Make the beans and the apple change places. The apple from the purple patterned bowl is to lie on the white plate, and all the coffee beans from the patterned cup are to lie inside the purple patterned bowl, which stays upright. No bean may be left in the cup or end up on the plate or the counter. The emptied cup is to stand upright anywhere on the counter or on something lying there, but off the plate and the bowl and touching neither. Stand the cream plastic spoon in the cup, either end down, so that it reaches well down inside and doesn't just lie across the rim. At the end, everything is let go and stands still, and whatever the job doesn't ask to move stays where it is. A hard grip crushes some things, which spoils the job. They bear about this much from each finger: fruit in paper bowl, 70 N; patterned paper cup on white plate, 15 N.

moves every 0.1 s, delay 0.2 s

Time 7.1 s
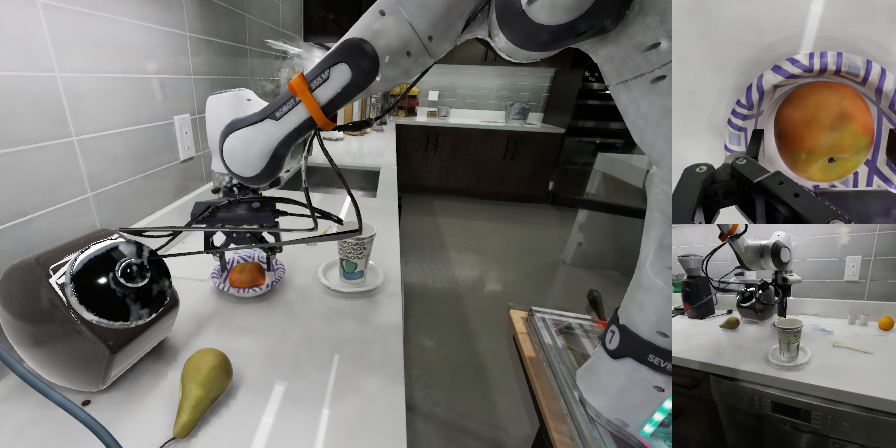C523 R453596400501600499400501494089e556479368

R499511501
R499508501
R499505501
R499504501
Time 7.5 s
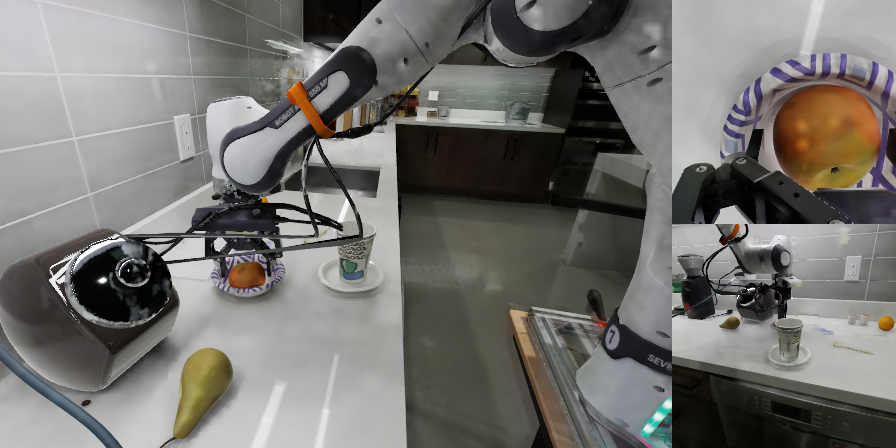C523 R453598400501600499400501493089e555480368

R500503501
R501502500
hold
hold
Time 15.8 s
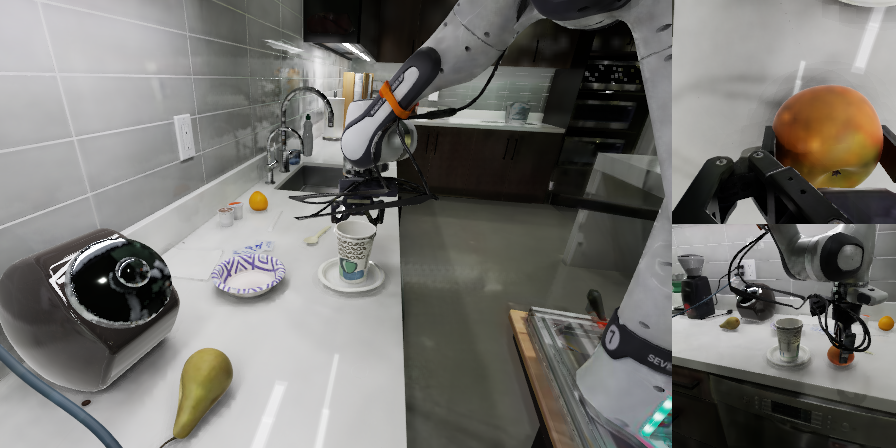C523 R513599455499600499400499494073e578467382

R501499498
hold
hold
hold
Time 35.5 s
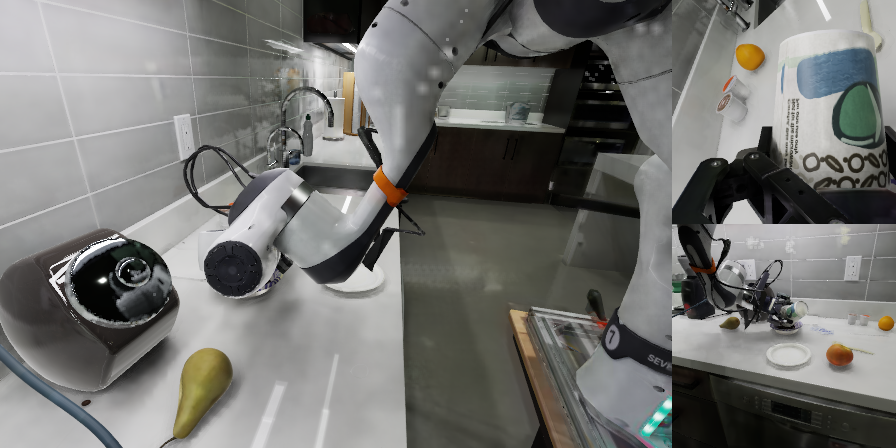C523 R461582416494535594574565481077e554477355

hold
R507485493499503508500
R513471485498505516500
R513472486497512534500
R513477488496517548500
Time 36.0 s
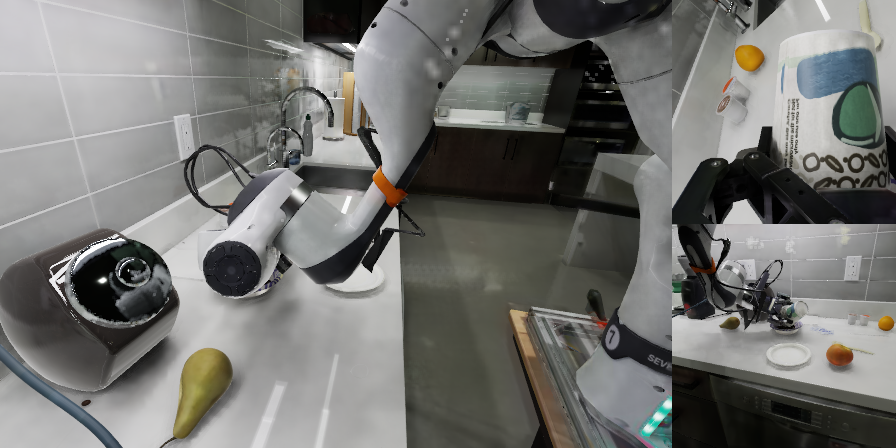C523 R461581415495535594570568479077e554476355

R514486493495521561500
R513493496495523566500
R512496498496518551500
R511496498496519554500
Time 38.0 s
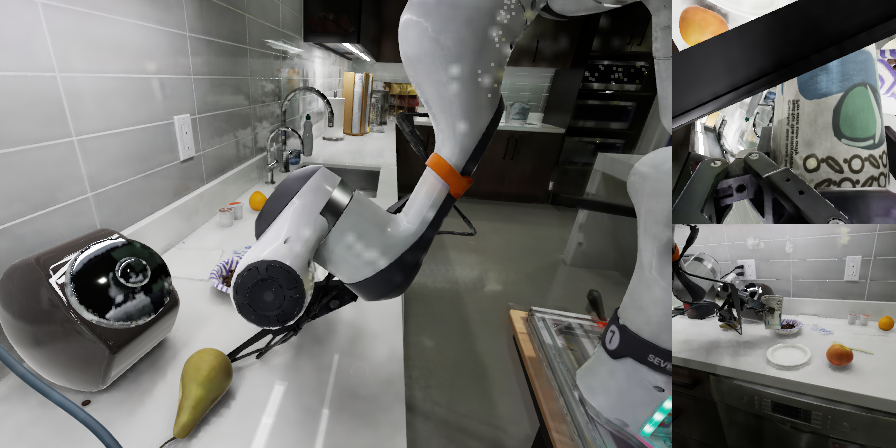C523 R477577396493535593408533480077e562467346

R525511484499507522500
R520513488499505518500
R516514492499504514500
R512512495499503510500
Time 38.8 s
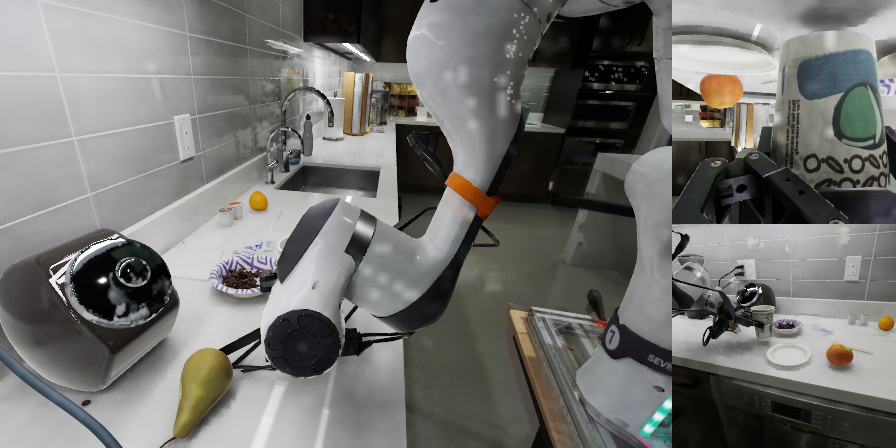C523 R484585390493535593401504490077e561468344

R504510498500500504500
R503510499500500504500
R501508499500500503500
R500505499
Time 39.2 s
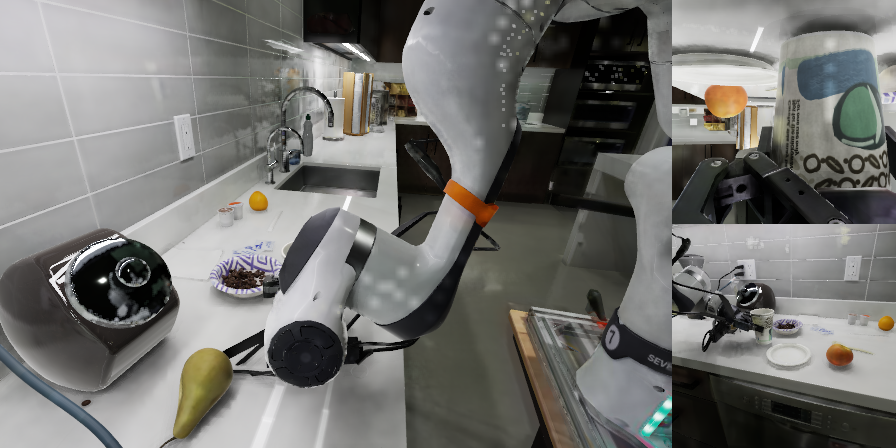C523 R485588390493535593400502492077e560469344

R499503499
hold
hold
hold
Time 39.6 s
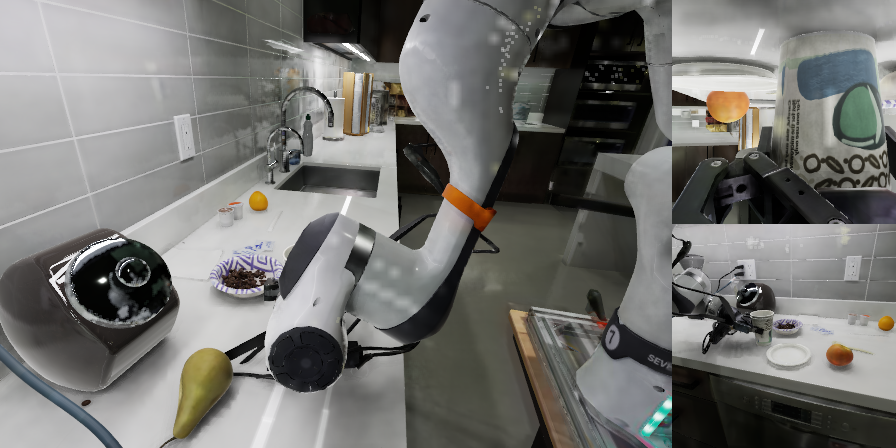C523 R485589390493536593400501492077e559470344

hold
hold
hold
hold
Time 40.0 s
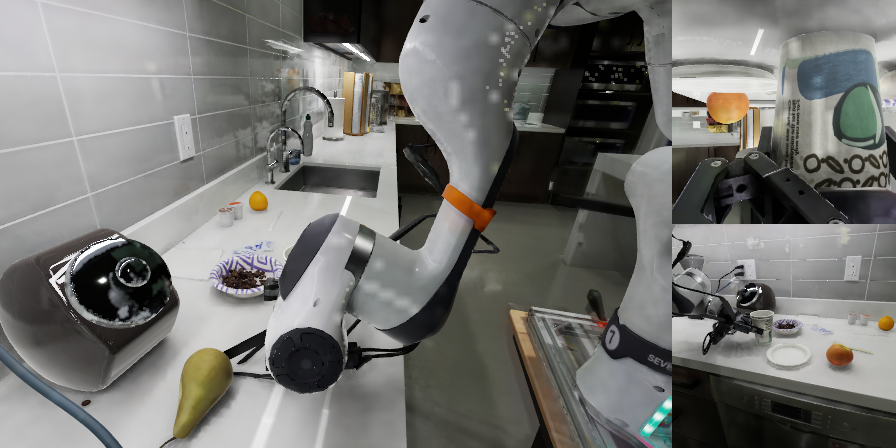C523 R485589389493535593400500492077e559470344

hold
R502500501
R502500501
R502500501500500500512
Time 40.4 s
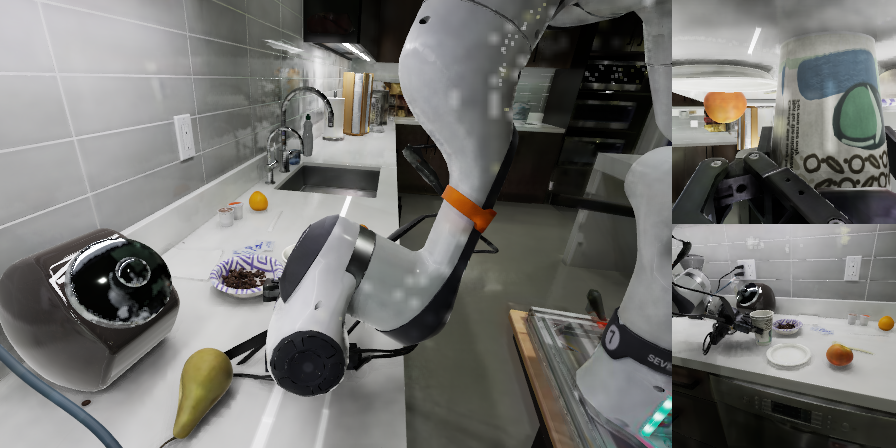C523 R485589389492535593400500491077e559470344

R502500501500500500512
R502500501500500500509
hold
hold
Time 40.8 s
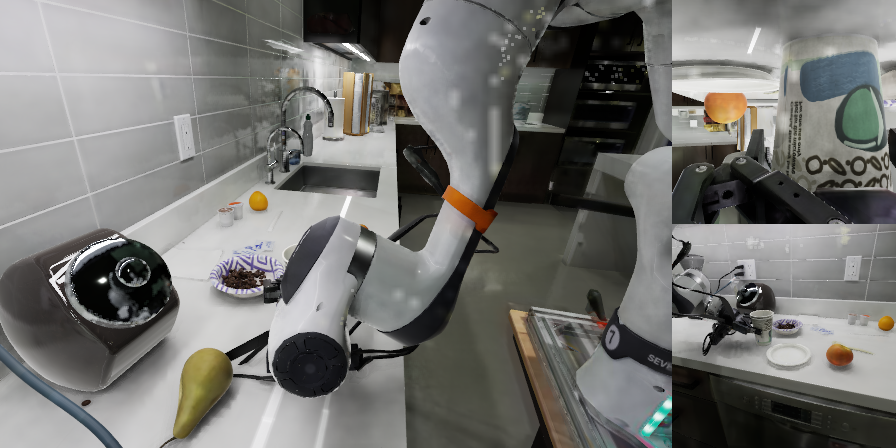C523 R485589389492535593400500491089e559470344

hold
hold
hold
hold
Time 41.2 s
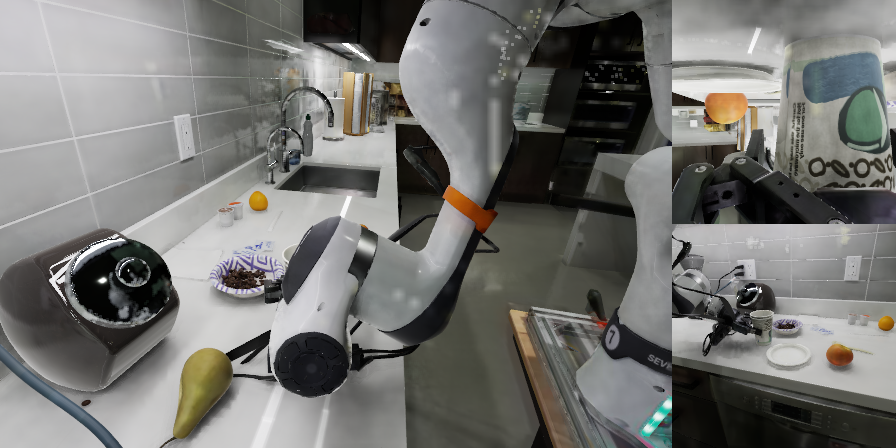C523 R485590389492535593400500491089e559470344

hold
R501497487496500500500
R502496474492500500500
R504485458485500499500
R507475447478501498500
R508455453474500497500
R509438464473500497500
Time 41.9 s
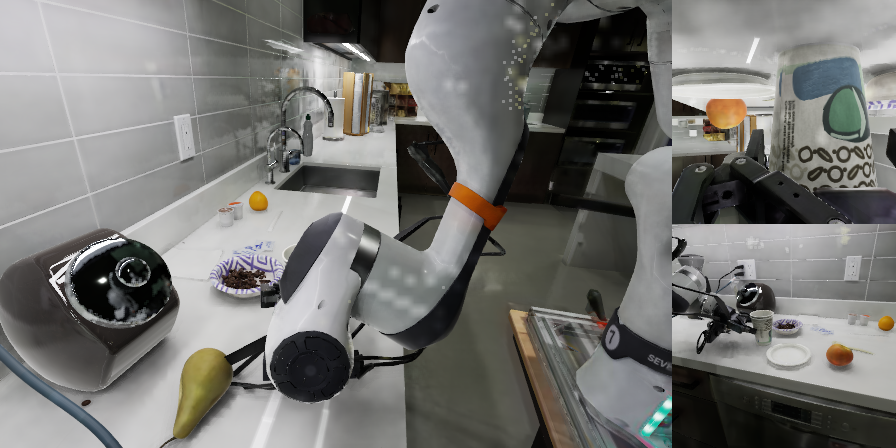C523 R485588380492543590400499492089e564466344

R511428485474501498500
R513424500476501498500
R518435521476502499500
R521447535476502500500
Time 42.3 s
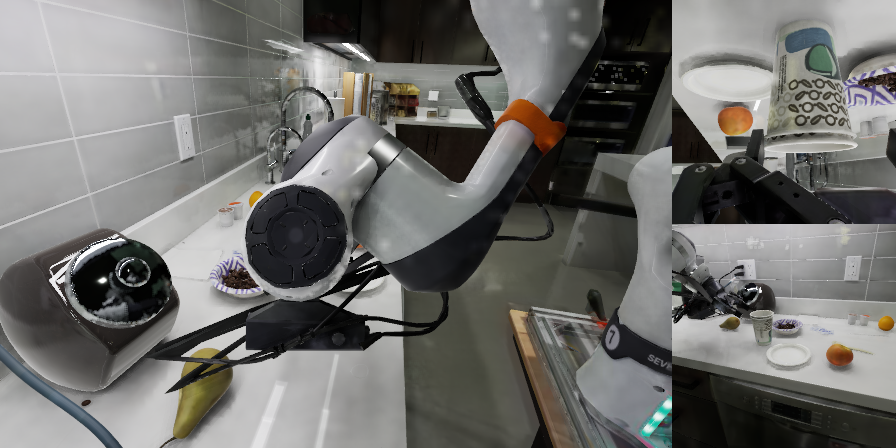C523 R485568372495563578400498495089e580456344

R522469542478501500500
R521486544481501501500
R519499541483501501500
R513504524487500501500
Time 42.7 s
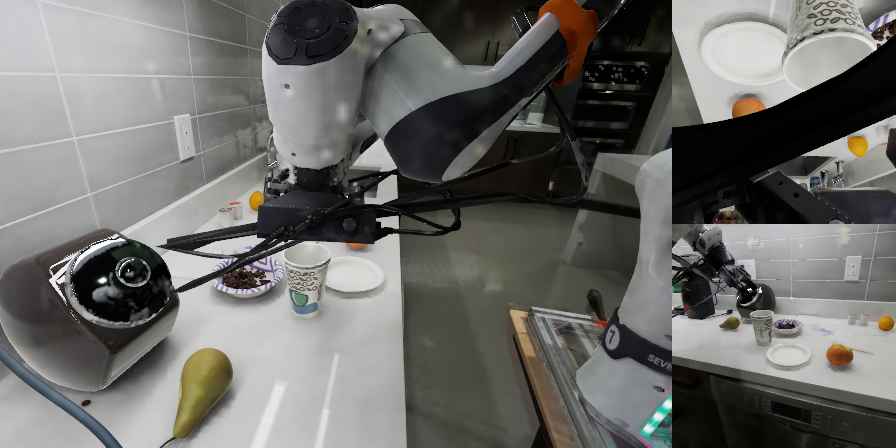C523 R490554386498577564400498499089e597449345

R511504523488500501500
R510503524487499501500
R511501532486500502500
R508500525488500502500
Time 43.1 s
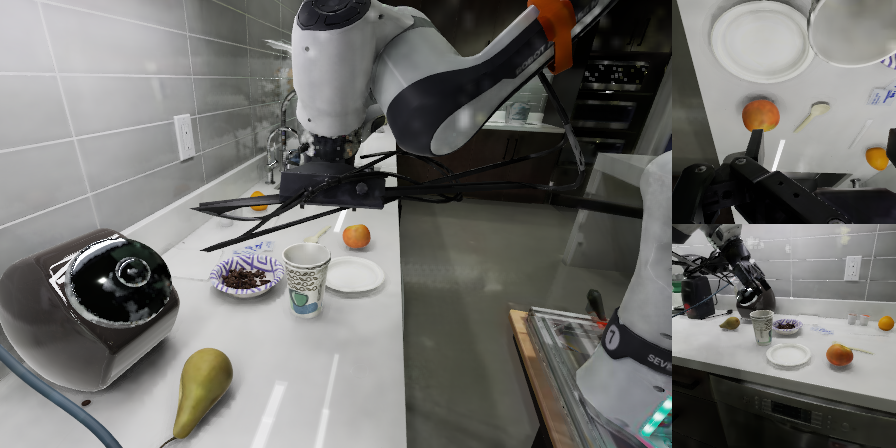C523 R495555396500583556400499502089e601448347

R508499528488500502500
R508500528488500502500
R509499534486500503500
R505498526489500503500
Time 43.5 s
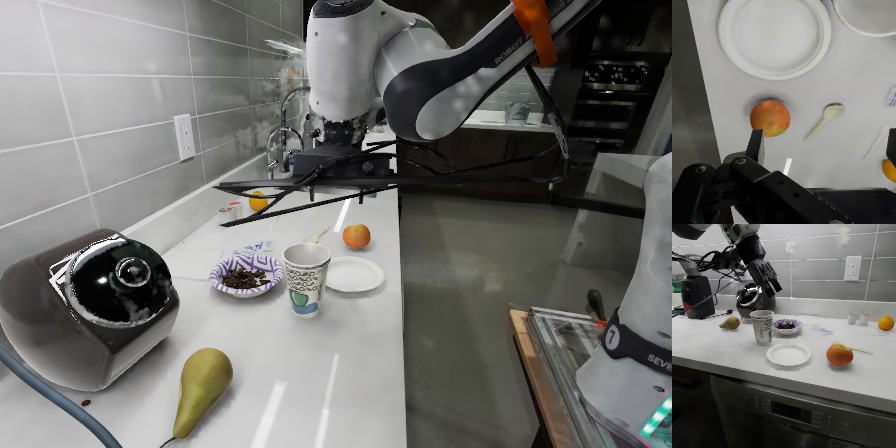C523 R499556407501588548400499504089e603448349

R504499529489500503500
R503500531489500503500
R503502537487500503500
R499501530490500503500
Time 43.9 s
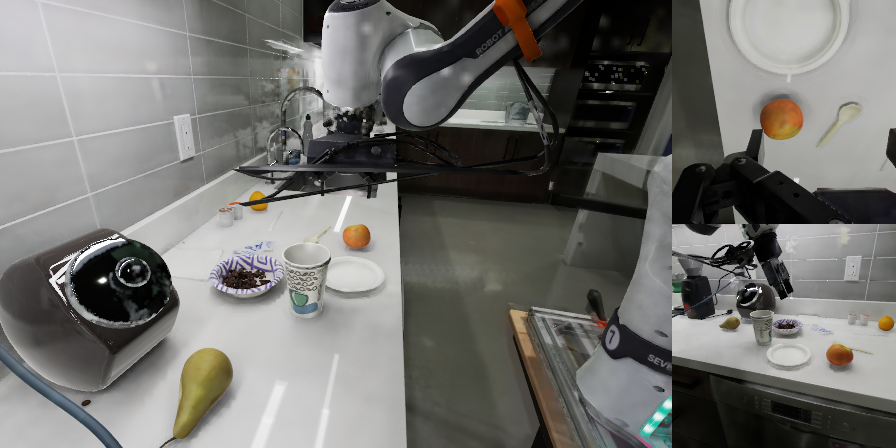C523 R504556416502592539400499506089e604448351

R498507533490501503500
R496513534489501503500
R497518540487501503500
R494514534490500503500
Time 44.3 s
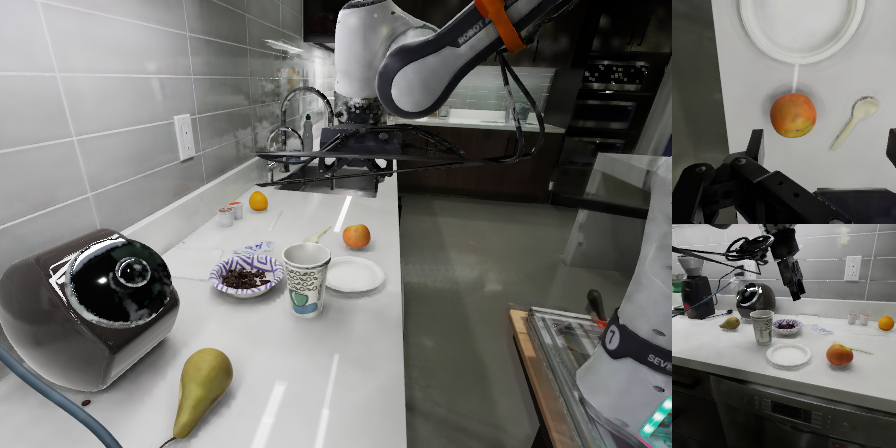C523 R508557425502595530400499509089e603448354

R494518535490501503500
R493522535490501503500
R494526538489501503500
R493520533492501503500
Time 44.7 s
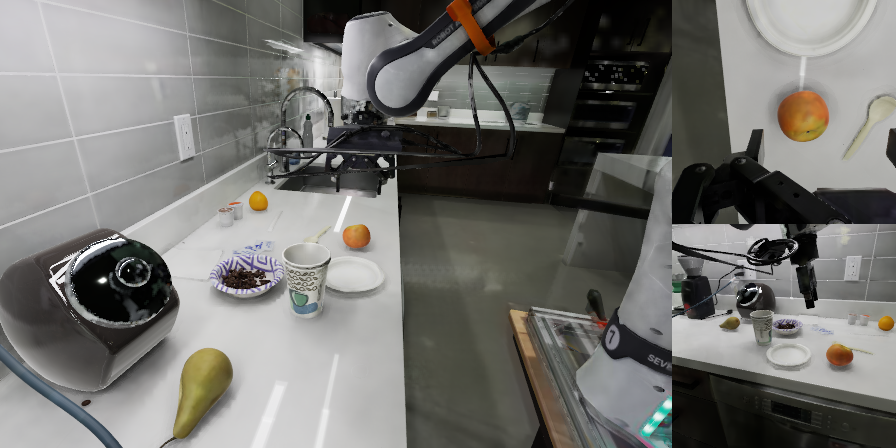C523 R512563434502598520401500511089e598450358

R493521534492501503500
R492521531492501503500
R492521530492501503500
R493519529493501502500
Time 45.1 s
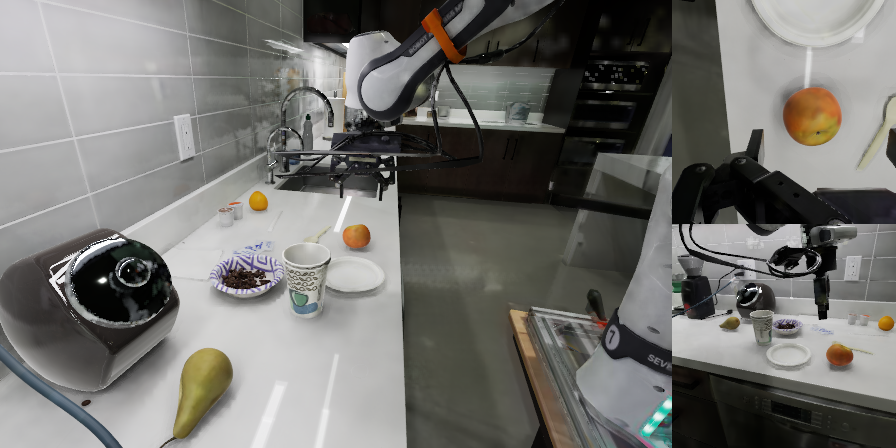C523 R514569442502599511401500513089e593453364

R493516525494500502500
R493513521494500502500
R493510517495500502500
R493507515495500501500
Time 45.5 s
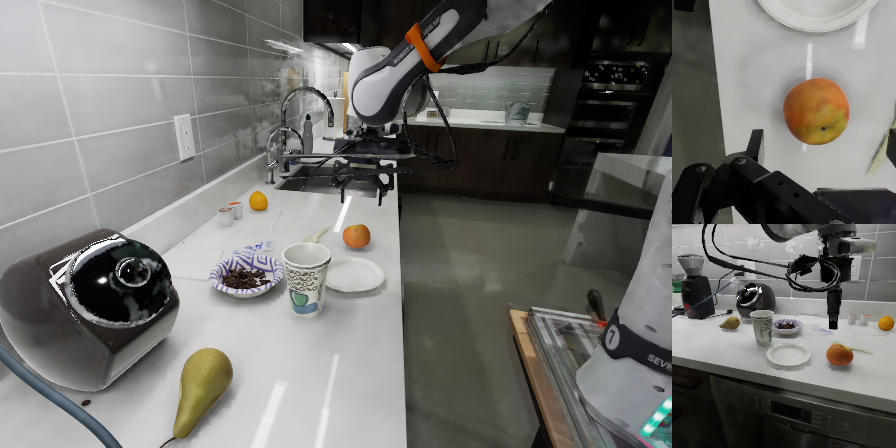C523 R515575449501600505401500514089e589456369

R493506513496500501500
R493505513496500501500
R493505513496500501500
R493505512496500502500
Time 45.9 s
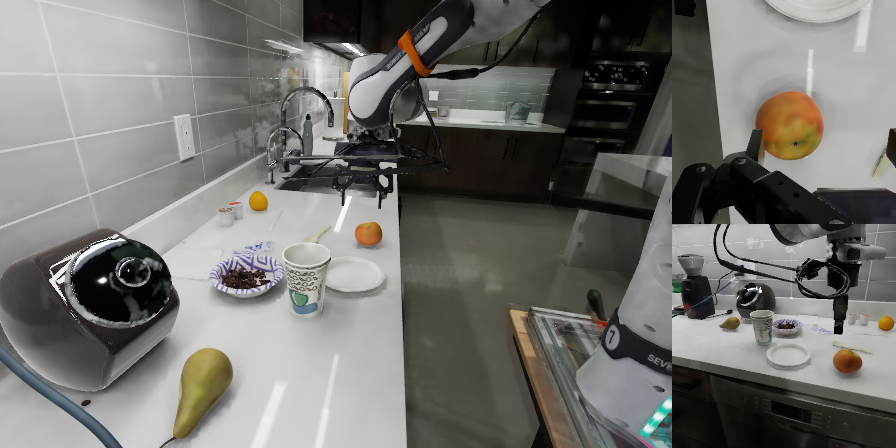C523 R515577452501600503401500515089e587457371

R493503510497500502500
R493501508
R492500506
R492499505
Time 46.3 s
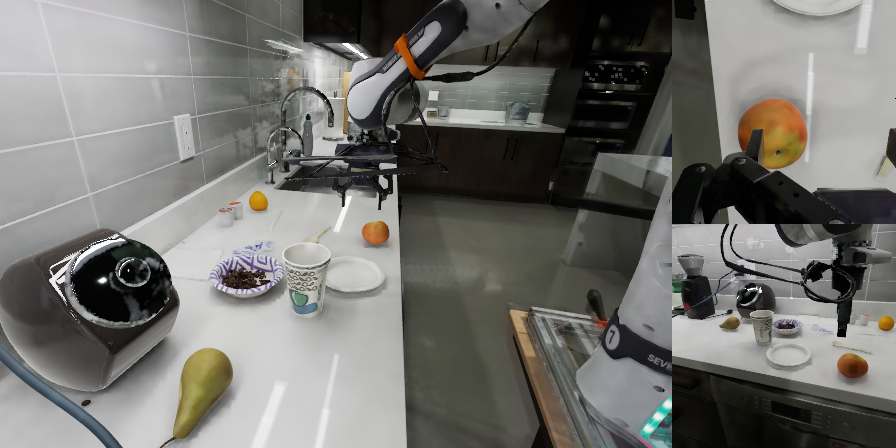C523 R516579453501600501401500515089e585458373

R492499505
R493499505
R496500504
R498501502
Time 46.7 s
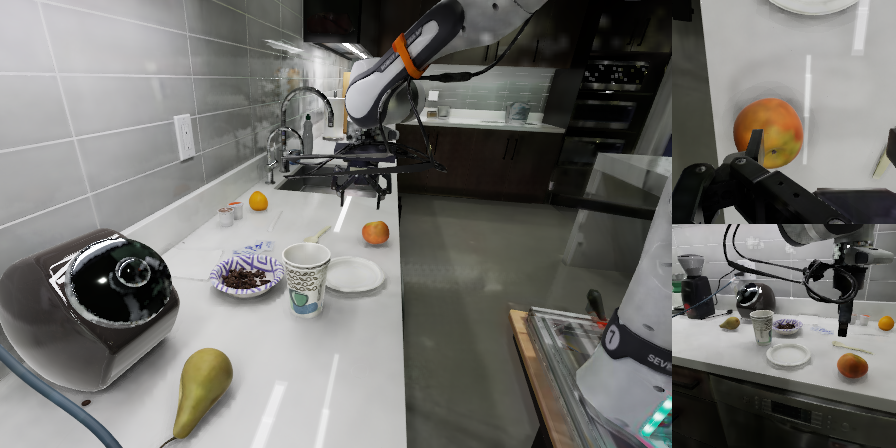C523 R514578454499600500401499515089e585459374

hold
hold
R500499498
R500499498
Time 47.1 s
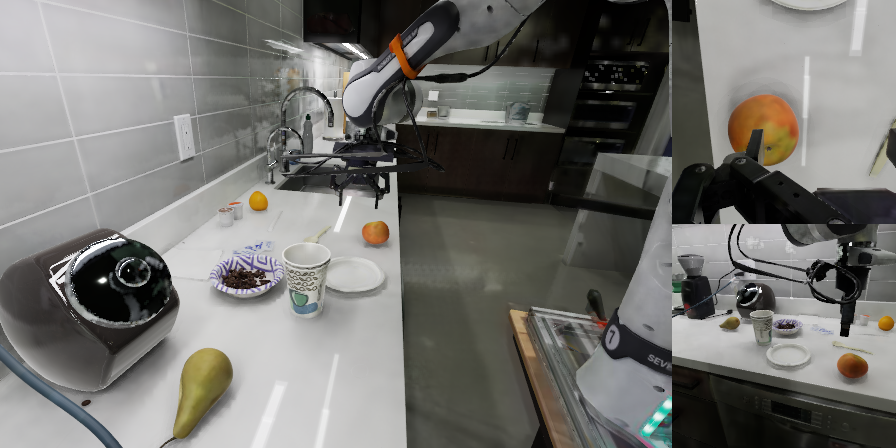C523 R514579455499600499401499515089e584460374

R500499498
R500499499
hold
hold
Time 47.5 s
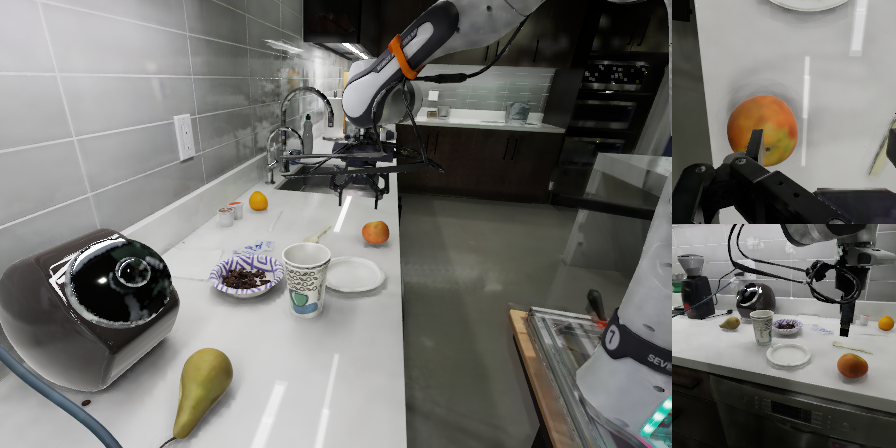C523 R513579455499600499401499514089e584460374

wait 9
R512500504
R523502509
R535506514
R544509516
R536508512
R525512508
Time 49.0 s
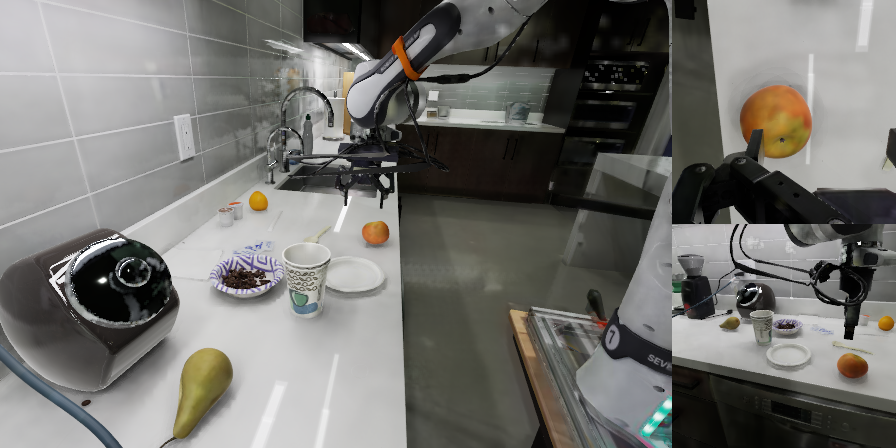C523 R521580459501600499401501516089e585460375

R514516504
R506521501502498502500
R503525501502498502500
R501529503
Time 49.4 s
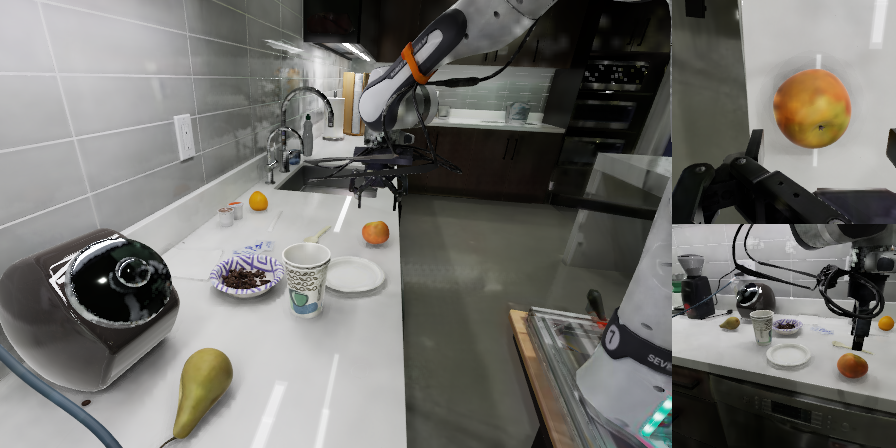C523 R527583460501600498401501516089e586460376

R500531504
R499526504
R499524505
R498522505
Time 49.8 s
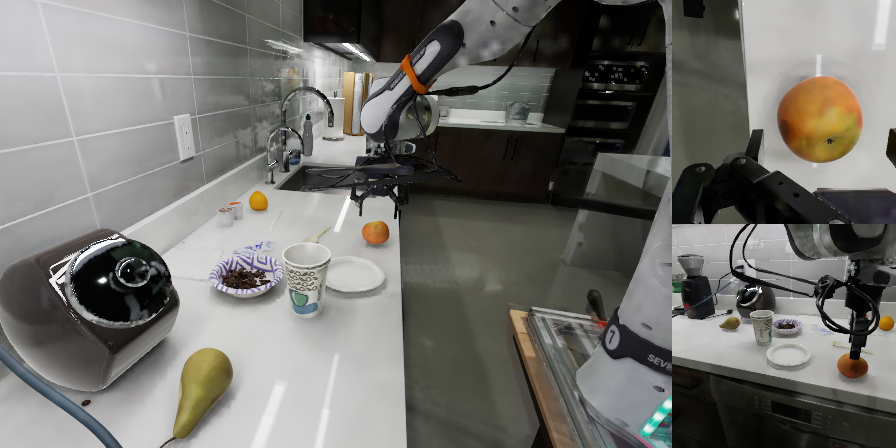C523 R528589460501600498401501516089e585461377

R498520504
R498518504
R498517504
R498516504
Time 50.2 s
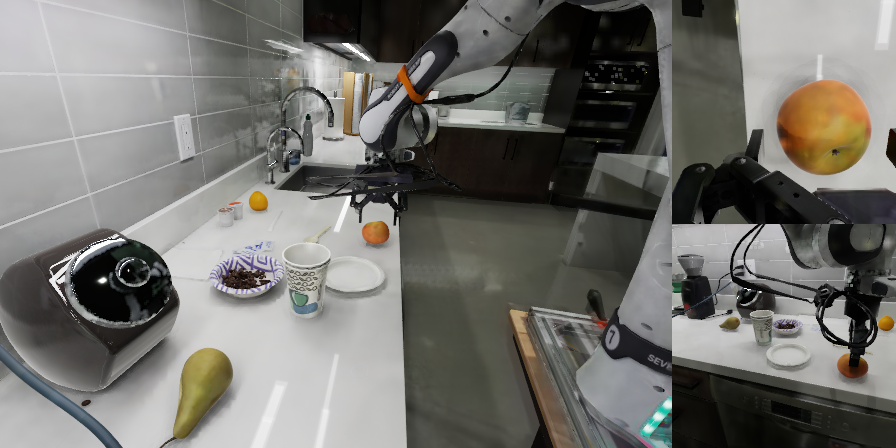C523 R528593460501600498401501516089e583462379

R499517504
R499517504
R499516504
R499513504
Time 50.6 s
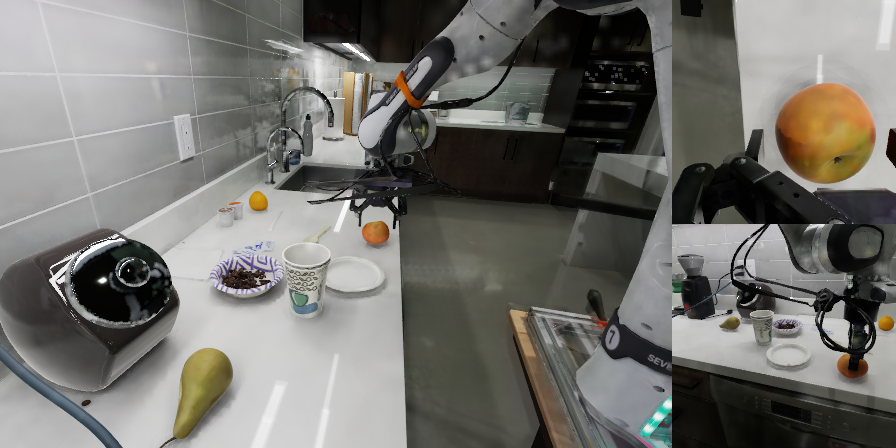C523 R528595460501600498401501516089e582463379

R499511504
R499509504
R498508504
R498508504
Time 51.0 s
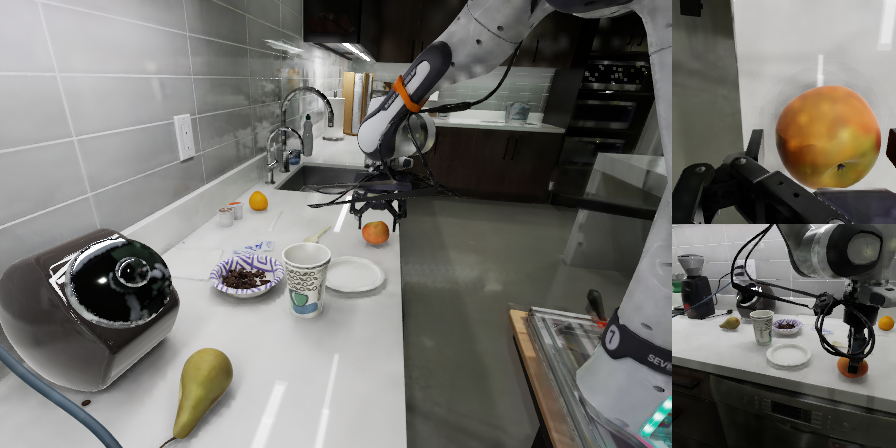C523 R528597460501600498401501516089e581464380

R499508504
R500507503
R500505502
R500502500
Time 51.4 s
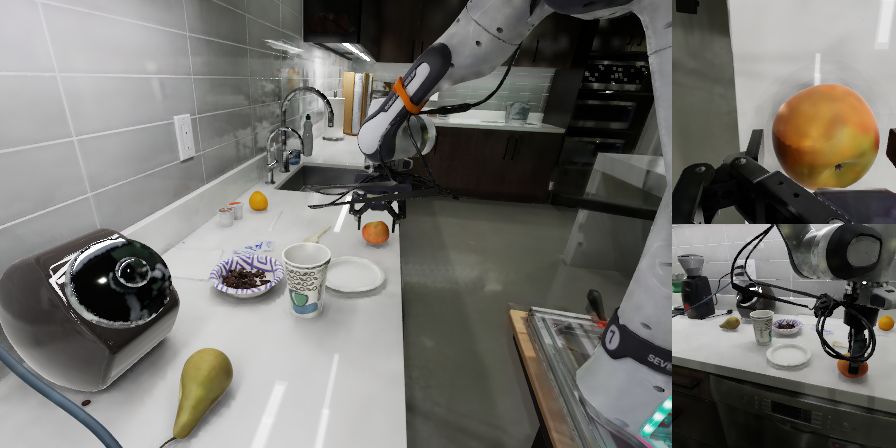C523 R528598461500600499401500515089e581464381

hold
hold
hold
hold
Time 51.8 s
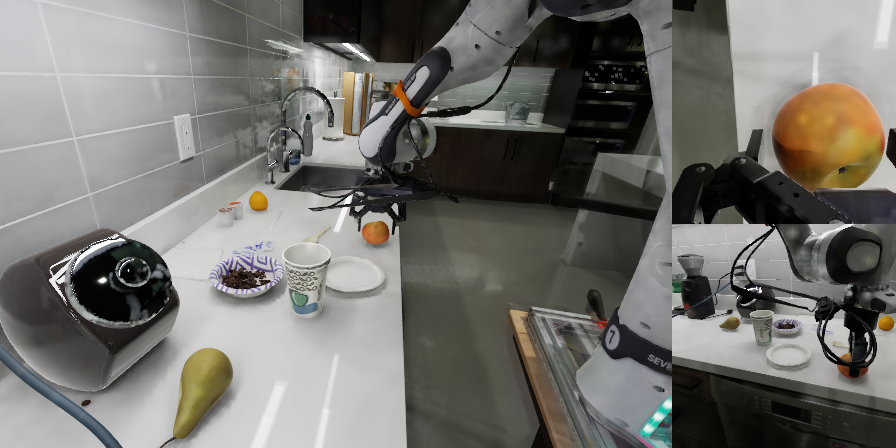C523 R527599461499600500401499514089e581465381

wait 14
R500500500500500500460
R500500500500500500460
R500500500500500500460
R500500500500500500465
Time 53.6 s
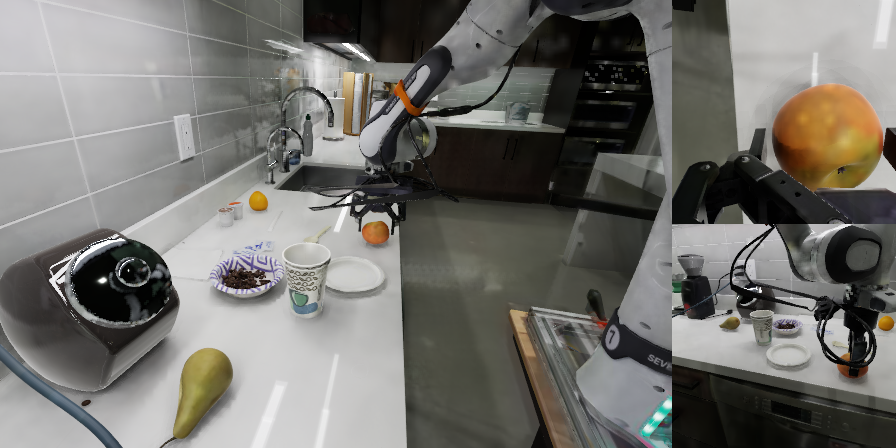C523 R528599461499600500401499515076e581464381

R500501500500500499467
R500501501500500499467
R500501501500500499467
hold
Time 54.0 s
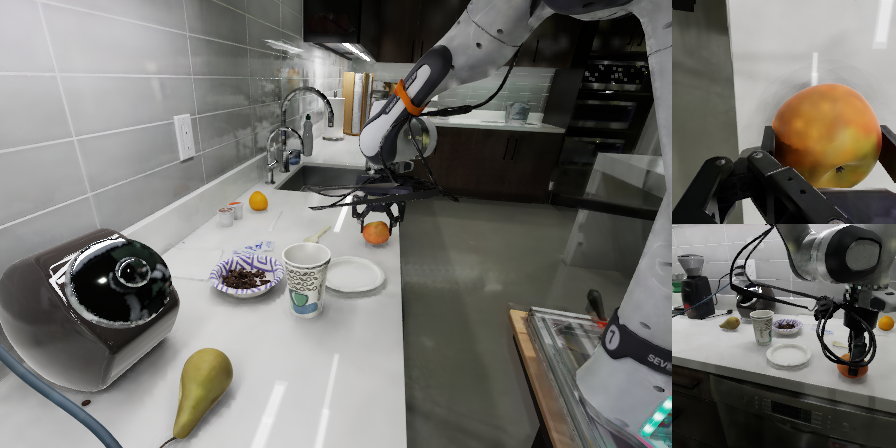C523 R528599461499600500401499514073e582464381

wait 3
R500487501
R500474500
R490457491
R481442482
R472451472
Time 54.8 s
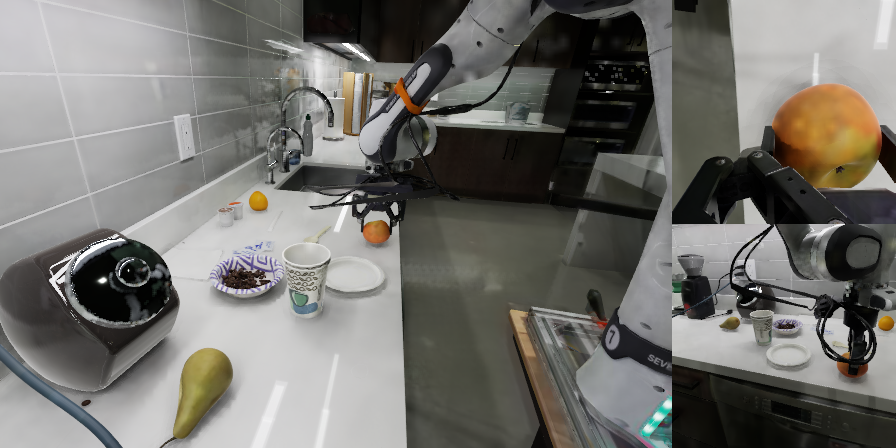C523 R527596460499600499401500514073e582463379

R469466466
R469483464
R480494473
R481499473
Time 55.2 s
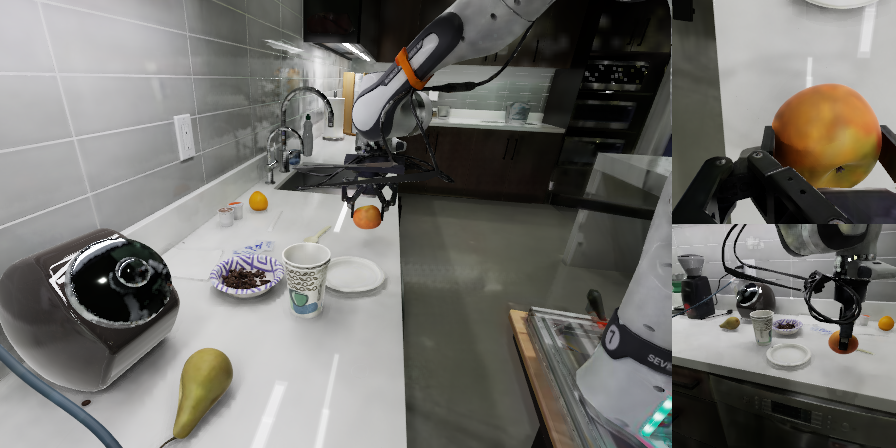C523 R517584451499600499401499514073e584459373

R480499472
R475499469
R479498475
R477498474
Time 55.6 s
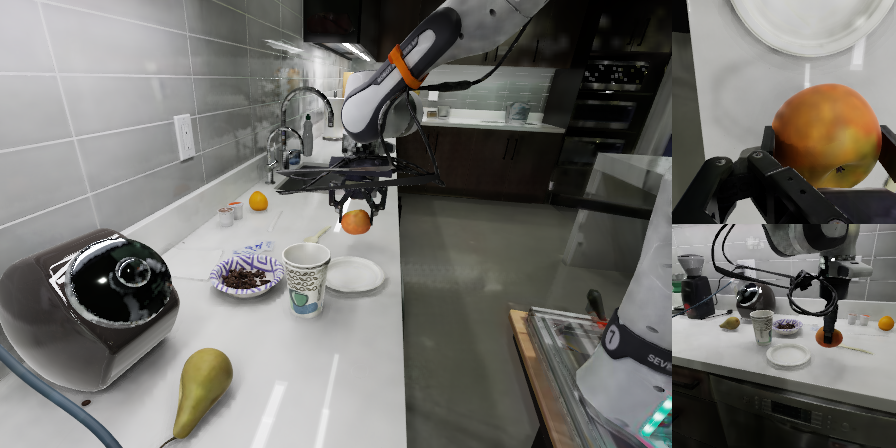C523 R510585443499600499401500514073e583459371

R476498474
R472499471
R477499477
R475501476
